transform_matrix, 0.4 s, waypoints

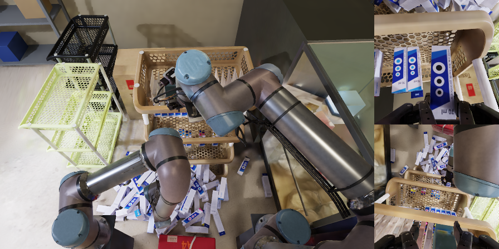R 356 -24 448, 40 4 -92, -19 98 -4, 63. L 481 80 -95, 92 11 -37, -7 99 13, 41. Camera -114 -22 1028, 56 0 -83, -1 -100 -1
right matrix: -0.896 -0.193 0.400 0.356 -0.193 0.980 0.040 -0.024 -0.400 -0.042 -0.915 0.448; gripper: 0.063
left matrix: -0.380 -0.066 0.923 0.481 0.092 0.990 0.109 0.080 -0.921 0.126 -0.370 -0.095; gripper: 0.041

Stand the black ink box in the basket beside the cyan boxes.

left matrix: -0.328 -0.143 0.934 0.486 -0.062 0.990 0.130 0.117 -0.943 -0.015 -0.333 -0.090; gripper: 0.001
